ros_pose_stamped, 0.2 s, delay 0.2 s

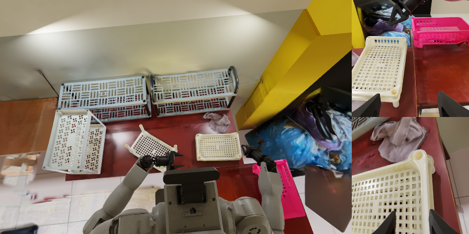R 370 -425 147, 73 30 -61, -6 -86 -50, 32. L 293 4 262, -1 -95 -31, -100 1 0, 57. Camera 80 45 1431, 39 -2 -92, -8 -100 -1
right_pose: {position: {x: 0.3701, y: -0.4249, z: 0.1469}, orientation: {x: -0.889, y: 0.130, z: -0.377, w: 0.225}}
right_gripper: {position: 0.0323}
left_pose: {position: {x: 0.2926, y: 0.0035, z: 0.2617}, orientation: {x: 0.570, y: -0.574, z: 0.414, w: 0.416}}
left_gripper: {position: 0.0572}

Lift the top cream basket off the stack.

right_pose: {position: {x: 0.3865, y: -0.4172, z: 0.0950}, orientation: {x: -0.892, y: 0.129, z: -0.373, w: 0.220}}
right_gripper: {position: 0.0317}
left_pose: {position: {x: 0.2926, y: 0.0033, z: 0.2619}, orientation: {x: 0.570, y: -0.574, z: 0.414, w: 0.416}}
left_gripper: {position: 0.0583}
